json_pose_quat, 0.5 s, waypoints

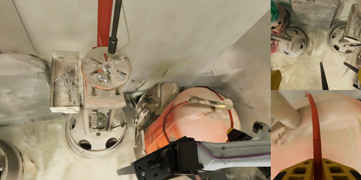R -24 -547 -18, 76 -29 -58, -55 -76 -34, 9. L 280 278 316, 47 2 -88, 2 -100 -1, 94. Camera 48 -12 567, 33 -36 -87, -42 -88 21
{"right": {"position": [-0.024, -0.547, -0.018], "rotation": [0.015, -0.820, 0.345, -0.457], "gripper": 0.009}, "left": {"position": [0.280, 0.278, 0.316], "rotation": [0.006, -0.970, -0.009, -0.241], "gripper": 0.094}}

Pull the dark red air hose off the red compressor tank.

{"right": {"position": [-0.033, -0.528, -0.042], "rotation": [0.011, -0.820, 0.362, -0.443], "gripper": 0.000}}
